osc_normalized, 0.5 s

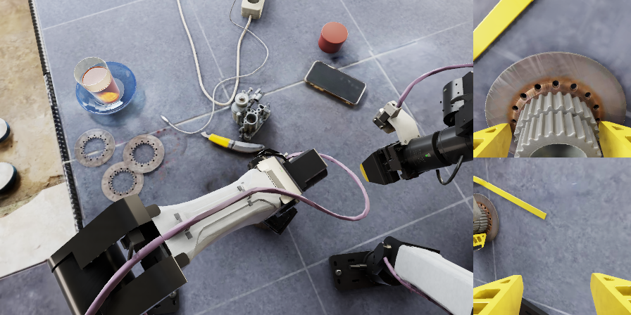R 191 -254 116, 8 43 -90, 30 -87 -39, 49. L 150 -39 16, 1 -3 -100, -71 -70 1, 64. Camera 59 34 694, 30 -4 -95, -12 -99 0

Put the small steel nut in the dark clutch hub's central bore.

[0.004, 0.000, 0.005, 0.000, 0.000, 0.000, -0.03, 0.002, 0.015, 0.168, 0.003, 0.000, -0.007, -0.35]
